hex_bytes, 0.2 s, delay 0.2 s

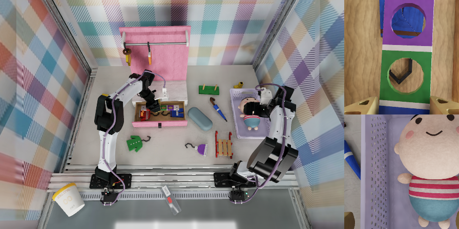R 412 785 474, -8 85 52, 99 12 -3, 78. L -79 876 550, 46 88 -9, 9 -14 -99, 37. Camera 954, 0 87 50, 100 1 0

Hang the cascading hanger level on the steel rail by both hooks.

86E6BA7AD98E8CA8B02AF8879097D67669156EDFFF
